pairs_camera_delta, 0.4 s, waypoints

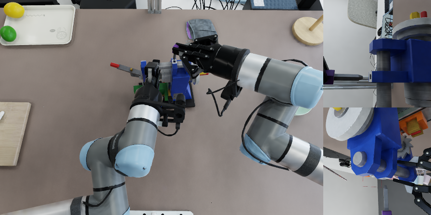R 45 -153 547, -80 -36 48, -54 78 -31, 13. L -16 -120 621, 15 -77 63, 1 63 77, 32. Camera 774, 1 -34 -94

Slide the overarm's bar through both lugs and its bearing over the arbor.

R: position x=+0 y=+0 z=+0 grip=-12 | L: position x=-41 y=+82 z=-75 rotation rx=-18.0 ry=+2.7 rz=+6.3 grip=-1
